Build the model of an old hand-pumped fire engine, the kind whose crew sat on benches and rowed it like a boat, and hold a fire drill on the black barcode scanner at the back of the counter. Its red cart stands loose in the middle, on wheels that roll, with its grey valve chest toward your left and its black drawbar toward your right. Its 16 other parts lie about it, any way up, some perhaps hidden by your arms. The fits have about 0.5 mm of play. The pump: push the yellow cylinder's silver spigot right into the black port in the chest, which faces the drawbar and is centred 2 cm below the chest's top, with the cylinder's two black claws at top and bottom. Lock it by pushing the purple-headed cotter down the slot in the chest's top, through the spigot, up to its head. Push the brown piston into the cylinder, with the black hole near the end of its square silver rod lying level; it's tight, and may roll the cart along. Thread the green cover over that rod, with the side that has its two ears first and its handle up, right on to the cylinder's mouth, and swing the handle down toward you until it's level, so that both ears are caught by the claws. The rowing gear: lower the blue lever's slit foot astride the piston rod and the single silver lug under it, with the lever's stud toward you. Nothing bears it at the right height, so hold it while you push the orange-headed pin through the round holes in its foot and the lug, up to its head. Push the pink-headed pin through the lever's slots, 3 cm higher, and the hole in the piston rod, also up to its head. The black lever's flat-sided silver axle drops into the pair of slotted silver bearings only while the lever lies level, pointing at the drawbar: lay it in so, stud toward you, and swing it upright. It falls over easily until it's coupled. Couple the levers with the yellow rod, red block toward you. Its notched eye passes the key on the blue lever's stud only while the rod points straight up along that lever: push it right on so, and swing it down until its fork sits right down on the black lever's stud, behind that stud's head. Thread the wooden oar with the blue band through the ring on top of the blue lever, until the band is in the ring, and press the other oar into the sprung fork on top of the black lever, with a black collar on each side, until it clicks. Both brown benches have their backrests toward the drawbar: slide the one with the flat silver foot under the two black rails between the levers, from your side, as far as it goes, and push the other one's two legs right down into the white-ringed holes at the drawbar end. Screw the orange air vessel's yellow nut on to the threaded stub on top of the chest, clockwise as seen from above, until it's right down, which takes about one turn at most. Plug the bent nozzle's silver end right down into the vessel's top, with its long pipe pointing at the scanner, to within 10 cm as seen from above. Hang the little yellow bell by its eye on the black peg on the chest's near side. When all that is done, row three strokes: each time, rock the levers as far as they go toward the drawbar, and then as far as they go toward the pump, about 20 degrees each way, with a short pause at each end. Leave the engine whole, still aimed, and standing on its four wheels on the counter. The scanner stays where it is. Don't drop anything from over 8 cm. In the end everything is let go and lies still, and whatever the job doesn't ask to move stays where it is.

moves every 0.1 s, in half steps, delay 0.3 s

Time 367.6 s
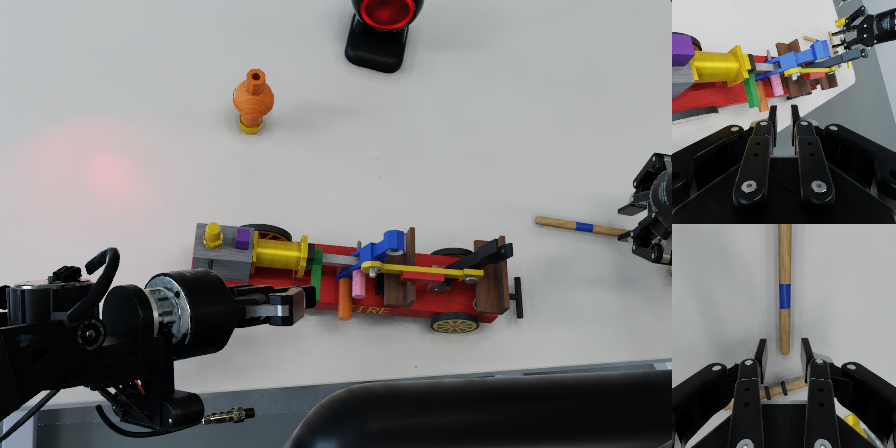C563 R629713356502598520508480598032e646601308 L521685317574556537433570526015e430619260

L442484543512484519500
Re491494505 L450486541512486517500
Re491494505 L458488538511488515500
R500498504 L463490535511488513500
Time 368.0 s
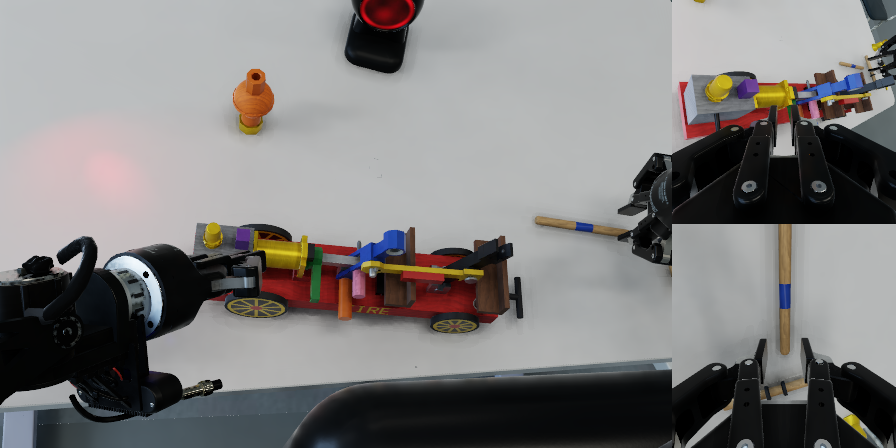C563 R629713356502598520508480598032e646601309 L508682325558564550420556522015e428611258

L463488535511490513500
L463490535509490513500
L458488542511490513500
L453486546513488513500
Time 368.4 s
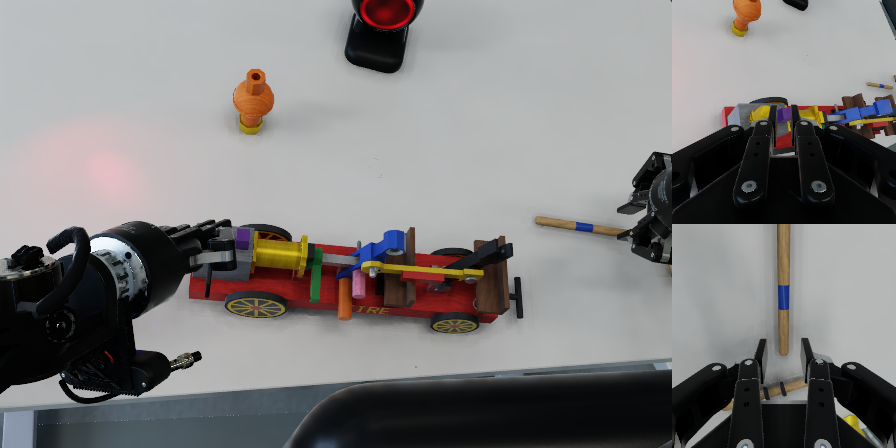C563 R629712357501598520508480598032e646600309 L499681331547566559413546518015e428609257

L447484551514486517500
L445482555514486519500
L446476561516488520500
L446472563516488518500e504494520
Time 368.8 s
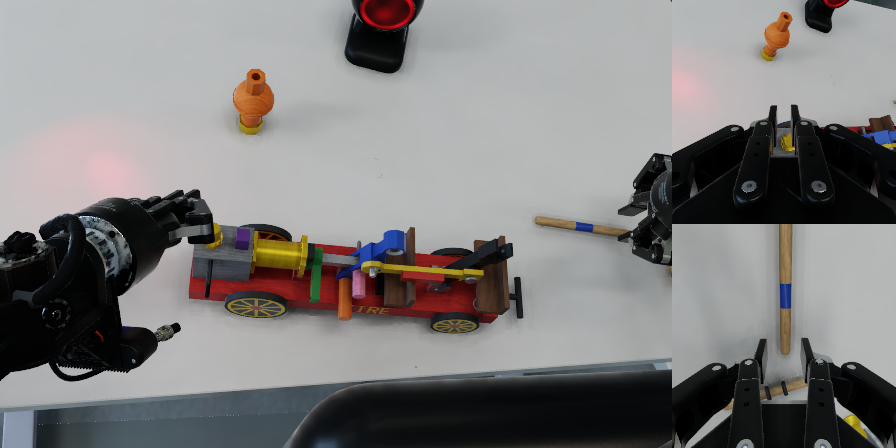C563 R629713356502598519508481598032e645600309 L490680339535565567408536513015e428608258

L448468563518488518500e504492522
L449462567518490520500
L456460564518492518500
L460462560518492518500
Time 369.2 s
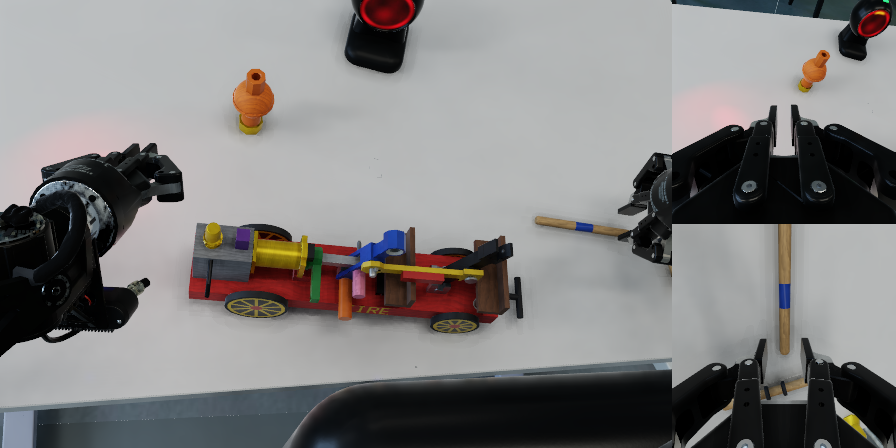C563 R629713356502598519508480598032e645600309 L478676350520562576403522507015e429608261

L467462553517494516500
L475462550515494513500
L478464544515496511500
L484466539513498509500
